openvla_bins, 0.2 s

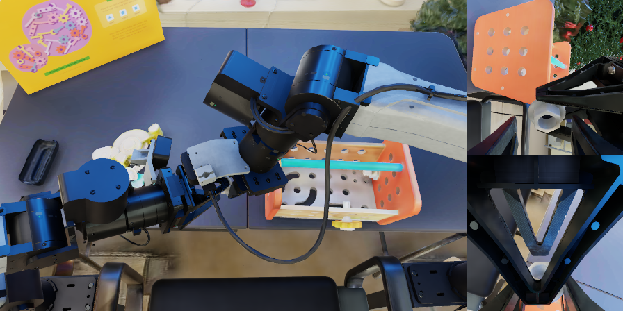R -4 46 524, -40 52 75, -39 -84 38, 32. L -29 55 517, 87 -16 47, 33 -52 -79, 46. Camera 670, 1 -48 -88

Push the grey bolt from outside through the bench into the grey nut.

131 128 126 130 128 127 55 119 125 132 130 107 142 118
